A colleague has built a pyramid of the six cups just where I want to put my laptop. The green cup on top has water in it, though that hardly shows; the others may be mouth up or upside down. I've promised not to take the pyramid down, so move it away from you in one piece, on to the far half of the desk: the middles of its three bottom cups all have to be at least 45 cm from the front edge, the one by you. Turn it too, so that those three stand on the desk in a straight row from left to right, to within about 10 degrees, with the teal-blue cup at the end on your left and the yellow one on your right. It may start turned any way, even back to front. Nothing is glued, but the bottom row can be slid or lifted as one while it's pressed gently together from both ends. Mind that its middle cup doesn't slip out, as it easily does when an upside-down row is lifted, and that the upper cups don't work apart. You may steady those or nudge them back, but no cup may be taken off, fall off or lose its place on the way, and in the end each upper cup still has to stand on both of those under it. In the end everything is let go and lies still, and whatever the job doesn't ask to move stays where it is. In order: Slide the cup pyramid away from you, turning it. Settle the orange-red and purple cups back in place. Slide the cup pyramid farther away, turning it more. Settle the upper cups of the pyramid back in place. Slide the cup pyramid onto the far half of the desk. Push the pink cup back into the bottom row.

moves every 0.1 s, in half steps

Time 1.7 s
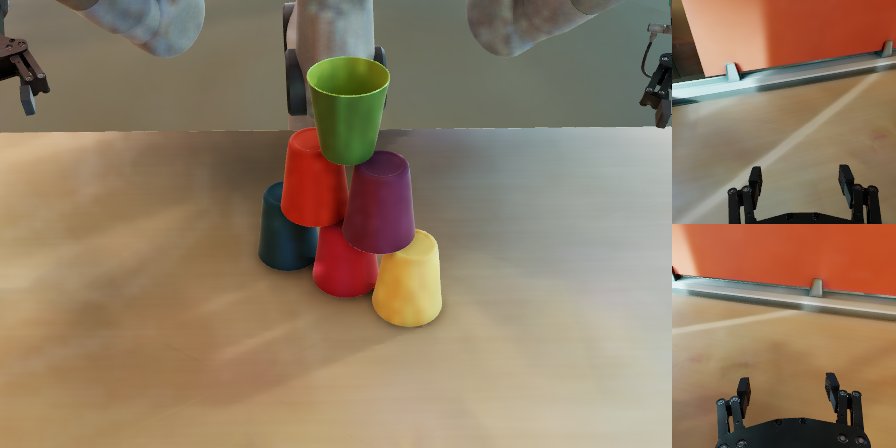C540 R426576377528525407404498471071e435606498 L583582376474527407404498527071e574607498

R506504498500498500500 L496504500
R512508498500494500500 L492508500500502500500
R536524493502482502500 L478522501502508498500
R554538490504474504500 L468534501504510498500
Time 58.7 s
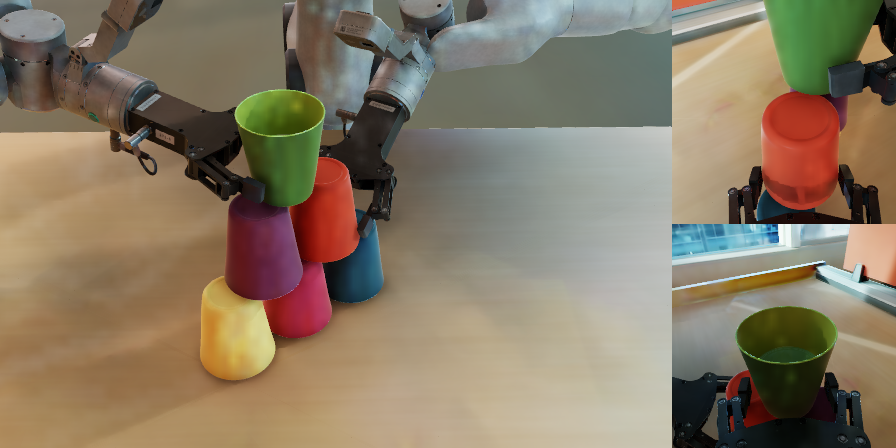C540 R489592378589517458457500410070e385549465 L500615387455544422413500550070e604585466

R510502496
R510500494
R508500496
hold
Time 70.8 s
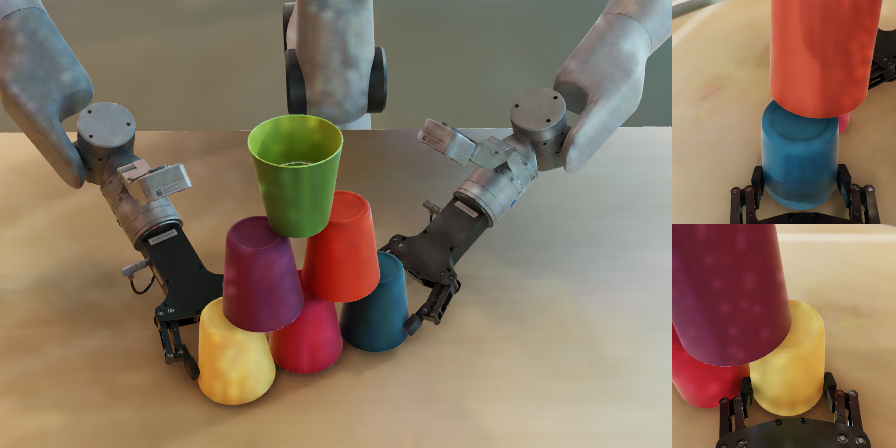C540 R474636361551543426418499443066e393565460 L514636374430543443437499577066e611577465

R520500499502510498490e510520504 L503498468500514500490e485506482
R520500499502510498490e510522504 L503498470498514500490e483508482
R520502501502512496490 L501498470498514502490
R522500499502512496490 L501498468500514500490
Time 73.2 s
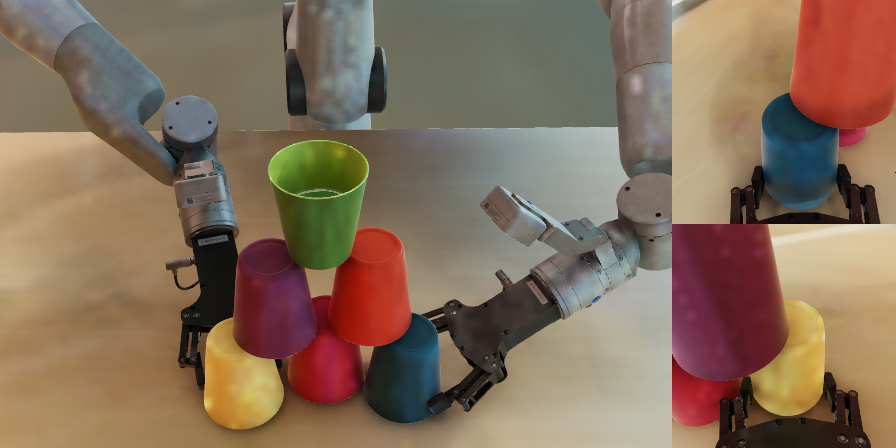C540 R477636355523543413403500474066e403574456 L520636353415543470466499594066e591575442

hold
hold
R498500498500502500514
R498500498500502500506
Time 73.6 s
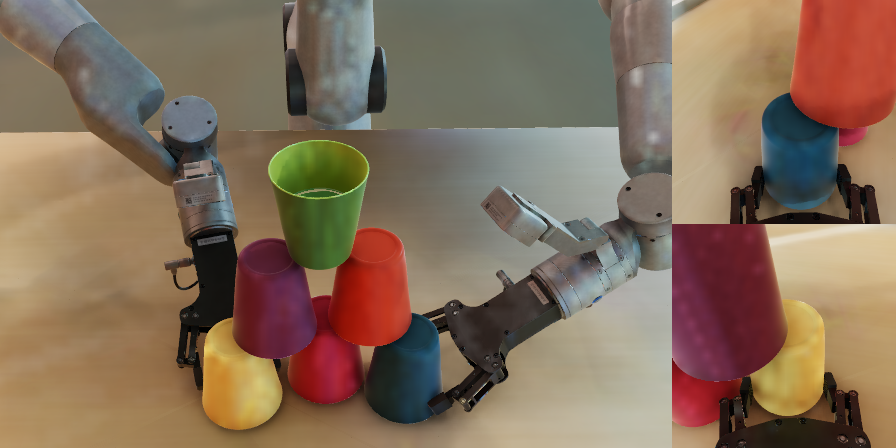C540 R477636355523543413403500474066e403574456 L520636353415543470466500594066e591575442

hold
hold
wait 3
R496500514
R493500526
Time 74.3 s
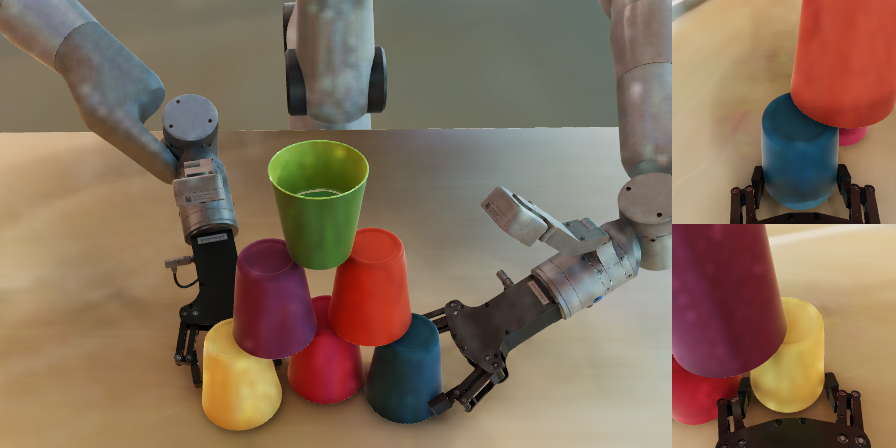C540 R477636356522543413403500475070e402574457 L520636353415543470466500594066e591575442

R489496546
R486494558500502500500
R492496568500502500490
R502498570502502500490
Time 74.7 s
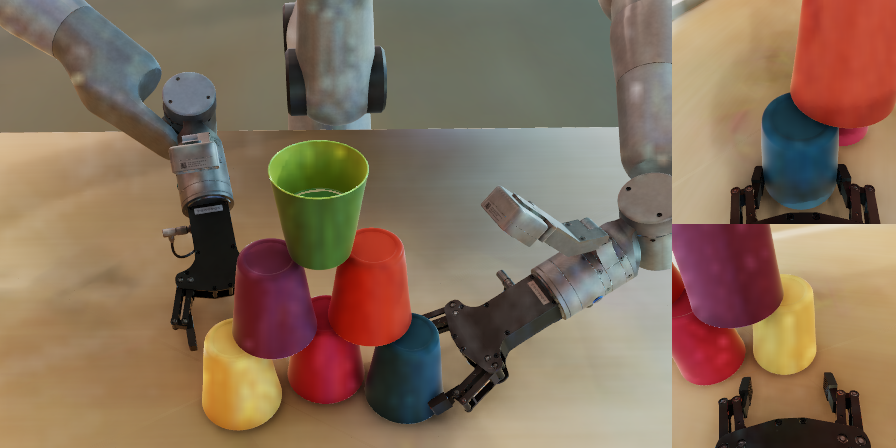C540 R474635365521543412403500477068e397573462 L520636353415543470466500594066e591575442

R534500551502502500477
R561500530500502500482e530540501
R561498518500500498488e532538499
R557500516
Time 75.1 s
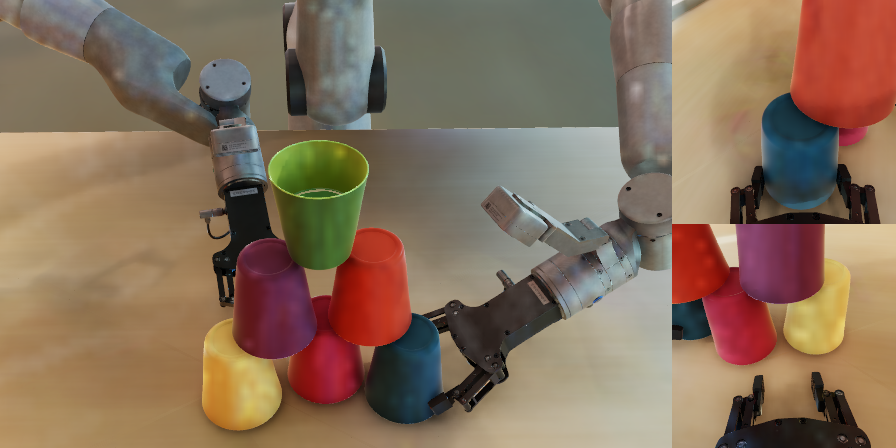C540 R483635373519544412402500479045e402579463 L520636353415543470466500594066e591575442

R560498512500502500500
R546500509
R534502499
R530502491
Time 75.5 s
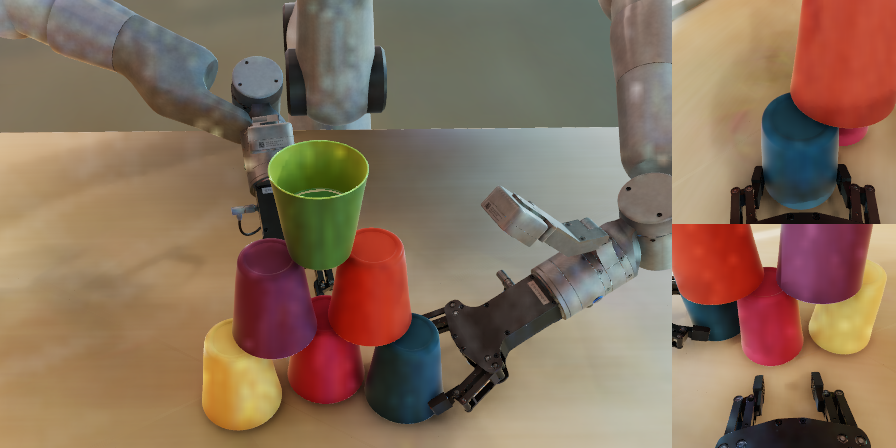C540 R492635374518544412402500480045e407582460 L520636353415543470466500594066e591575442

R530498483
R515498476
R507498474e514508496
R507496474e514508498
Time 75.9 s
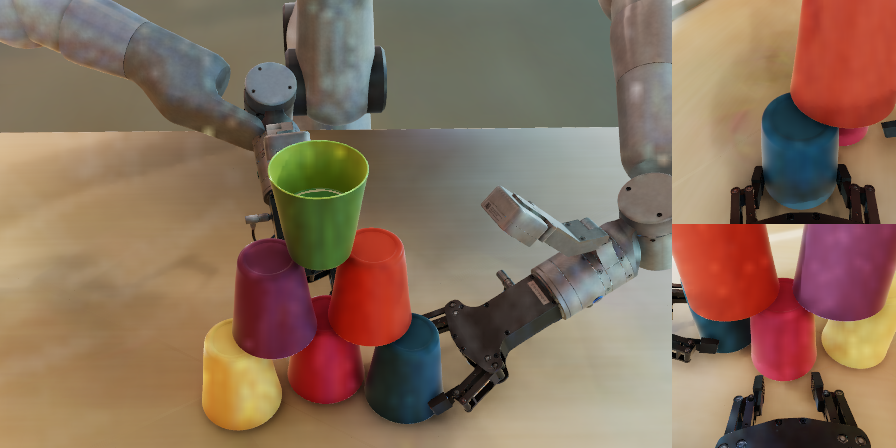C540 R495635369518544412402500479045e411584458 L520636353415543470466500594066e591575442

R505498480
R504498484
R502498488
R500496488
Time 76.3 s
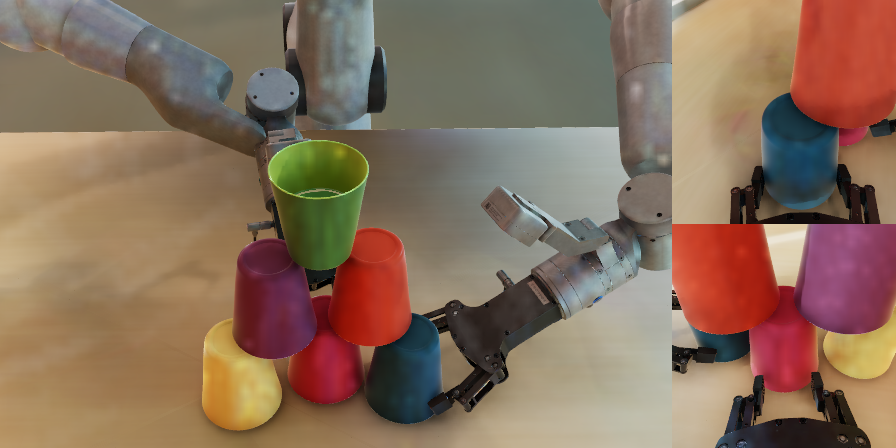C540 R496635367518544412402500480045e413585457 L520636353415543470466500594066e591575442

R500498486
R500496488
R500496488
R498496486
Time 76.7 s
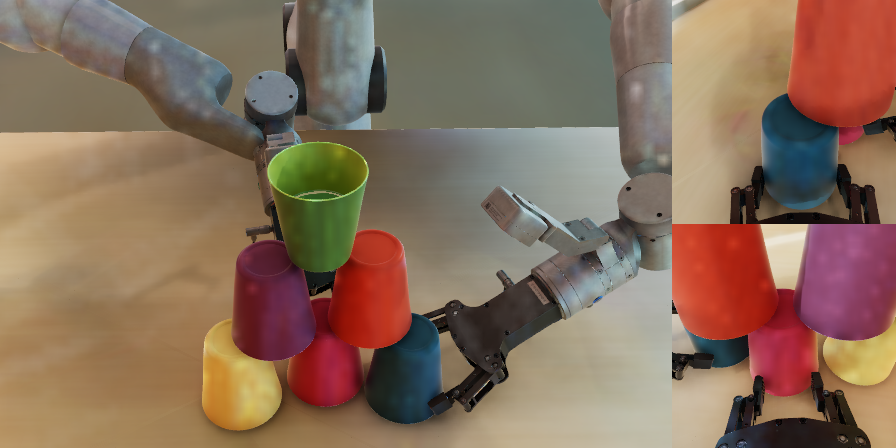C540 R495635365519544412402500479045e413584457 L520636353415543470466500594066e591575442

R498496488
R500498494
hold
hold
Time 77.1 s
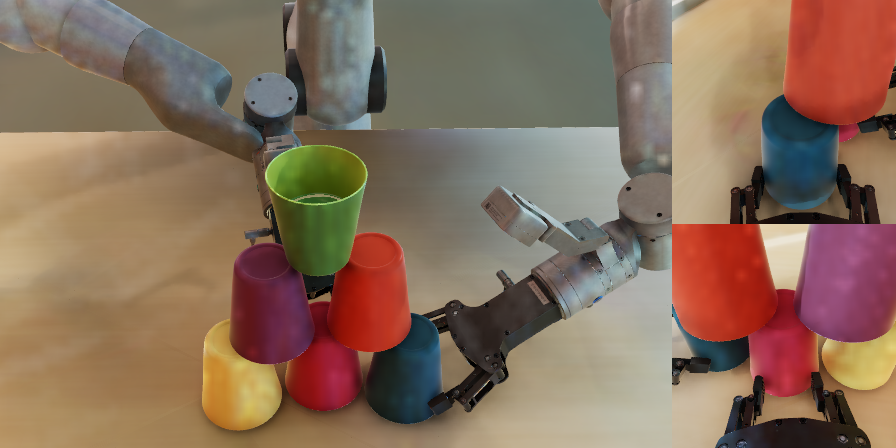C540 R495635364518544412402500480045e413584456 L520636353415543470466500594066e591575442

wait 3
R500498496
R500498494
R500500490
R500500486
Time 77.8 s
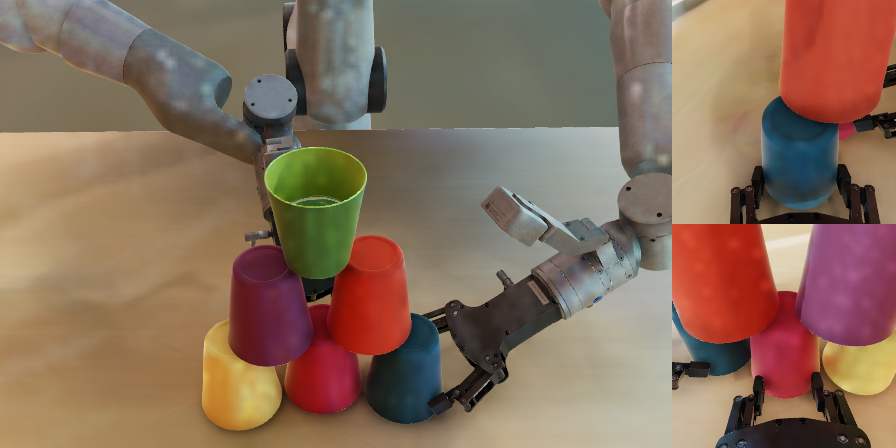C540 R495635363519544412402500479045e413584456 L520636353415543470466500594066e591575442

R498500484
R498500484
R498500488
R498500492
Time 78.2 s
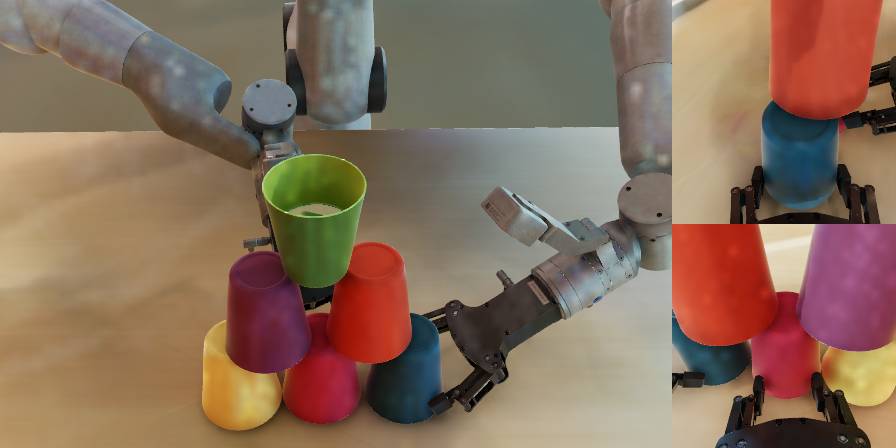C540 R495635360519544412402500479045e414584455 L520636353415543470466500594066e591575442

R498500496
hold
hold
hold
L500500500500500498514
